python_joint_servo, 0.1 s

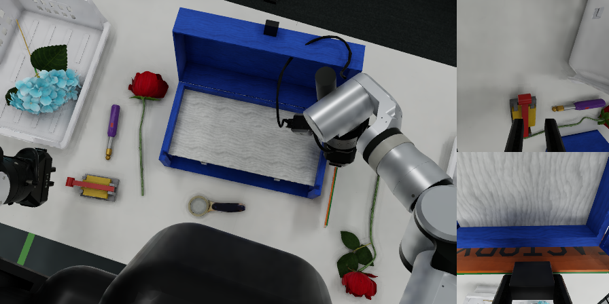R joints -86 -36 85 -58 -73 72 -133, 438 -190 133, 2 -22 -98, 100 8 0, 40. L joints 18 37 17 -112 52 66 -1, 174 414 109, 23 -10 -97, 96 16 21, 24. Camera 168 -9 1071, 19 6 -98, 30 -95 0
right.servo_j([-1.507, -0.624, 1.488, -1.021, -1.278, 1.259, -2.329])
right.gripper.move(0.040)
left.servo_j([0.320, 0.649, 0.297, -1.949, 0.900, 1.148, -0.019])
left.gripper.move(0.024)

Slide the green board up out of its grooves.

right.servo_j([-1.490, -0.584, 1.495, -0.965, -1.271, 1.238, -2.342])
right.gripper.move(0.000)
